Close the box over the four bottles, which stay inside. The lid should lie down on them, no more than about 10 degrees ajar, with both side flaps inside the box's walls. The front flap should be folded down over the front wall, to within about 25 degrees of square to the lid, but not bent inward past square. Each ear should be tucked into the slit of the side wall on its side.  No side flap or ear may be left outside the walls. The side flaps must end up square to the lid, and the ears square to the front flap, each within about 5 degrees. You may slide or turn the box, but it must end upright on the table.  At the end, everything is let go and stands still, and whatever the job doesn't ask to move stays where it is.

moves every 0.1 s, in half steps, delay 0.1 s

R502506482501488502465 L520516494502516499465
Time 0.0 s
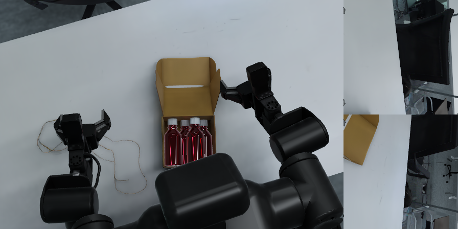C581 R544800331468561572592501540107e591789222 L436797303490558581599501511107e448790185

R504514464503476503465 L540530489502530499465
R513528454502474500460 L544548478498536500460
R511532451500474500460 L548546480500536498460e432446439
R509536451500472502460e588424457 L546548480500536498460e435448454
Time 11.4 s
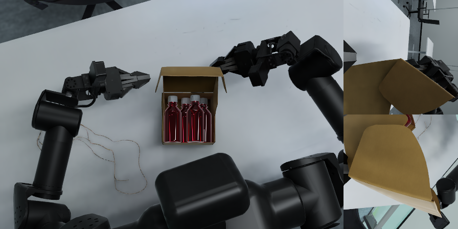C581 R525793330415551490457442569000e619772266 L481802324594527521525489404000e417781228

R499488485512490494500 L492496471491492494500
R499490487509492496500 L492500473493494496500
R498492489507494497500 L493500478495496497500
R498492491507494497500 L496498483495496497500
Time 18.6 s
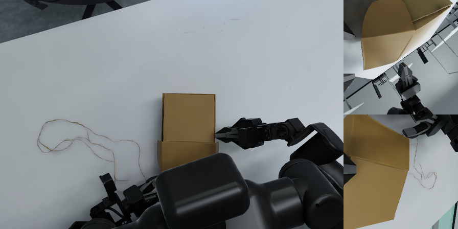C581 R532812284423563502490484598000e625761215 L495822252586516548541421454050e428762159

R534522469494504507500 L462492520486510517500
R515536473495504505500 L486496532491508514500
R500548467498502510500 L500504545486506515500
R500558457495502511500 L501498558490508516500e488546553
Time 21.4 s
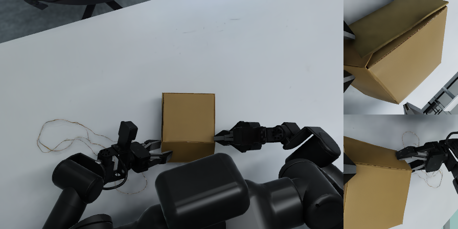C581 R530813284427568502495492600000e624763217 L494832277578557526559446440051e414777193

R452514522503496495500 L493520521515512508500
R471518512 L496518518511510505500
R486506505 L497512514507504504500
R504494501501500502514 L488502491503502503500
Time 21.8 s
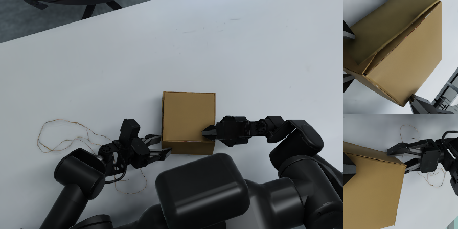C581 R522815287430571501493491599000e622770227 L494834281578557525556453431051e413777196

R511482498503500505506 L478492472501504502500
R535462490502500511521 L461470458503508503506
R554448482501500515516 L451452454506512501506
R563464484500502510540 L450444466508512502528
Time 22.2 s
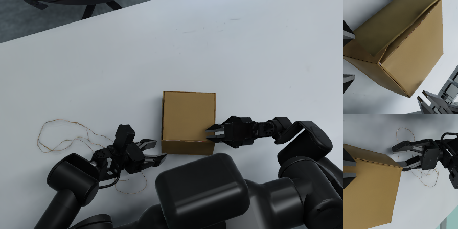C581 R528808285424565501493490599019e624765219 L487829274579556523552457427055e406769192

R559480485500504508540e496452429 L456444477508512502525
R557488487498504508533e492460439 L460446485508510502517
R539494491499502504516 L472464489506506501505
R534498494500502502540 L477470493504506501527
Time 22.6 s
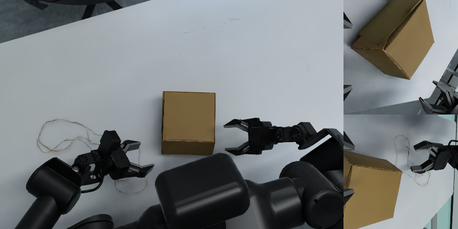C581 R537805282421561502495491599059e624757208 L480819271580556521548461422080e398757190

R529494492499502504540 L479470493504508501527
R528498494500502502535 L478470497504506501520
R522498495500500502517 L484476496502504500506e491474496
R519498496500500502506 L487482495502504500500e493482494
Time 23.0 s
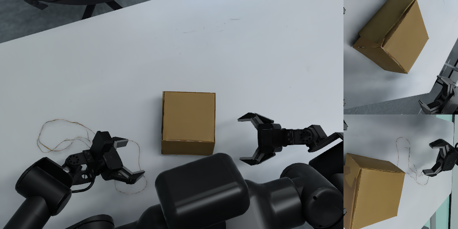C581 R543804281419559502497491600106e624753204 L476812270582555519544463418107e394749190

R515498497 L489486495
R511498496 L490488498502502500500
R509496496500500502500 L492488498
R511496496 L495490497502504500500
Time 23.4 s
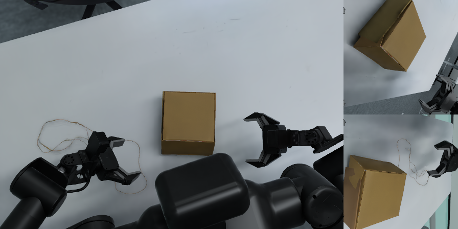C581 R545804280419558502497492600107e623751202 L474810270582554519543464417107e393746190

R511498498 L495490497
R509498498 L494490499
R504498499 L497494497
hold
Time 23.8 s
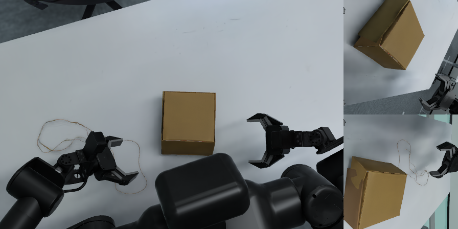C581 R547804280419558502497492600107e623751201 L473808270582554518542465416107e392744190

hold
hold
hold
hold
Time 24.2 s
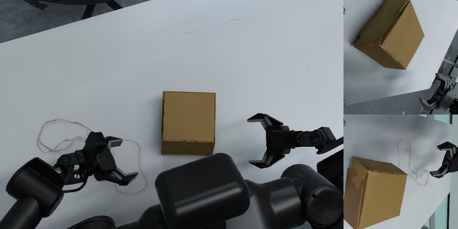C581 R547804280418558502497492600107e623750201 L473808270582554518542465416107e392743190

hold
hold
hold
hold
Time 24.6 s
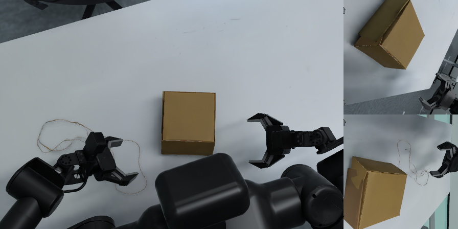C581 R547804280418558502497492600107e623750201 L473808270582554518542465416107e392743190

hold
hold
hold
hold
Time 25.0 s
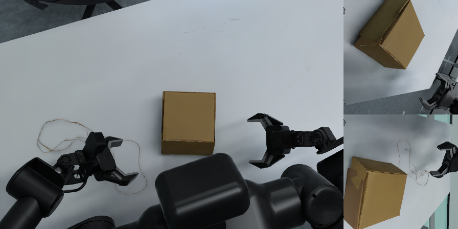C581 R547804280418558502497492600107e623750201 L473808270582554518542465416107e392743190

hold
hold
hold
hold
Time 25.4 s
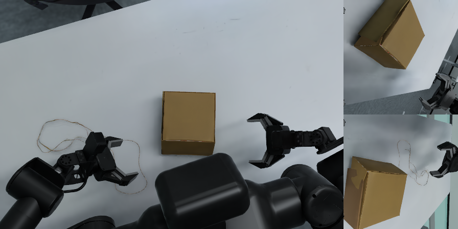C581 R547804280418558502497492600107e623750201 L473808270582554518542465416107e392743190

done
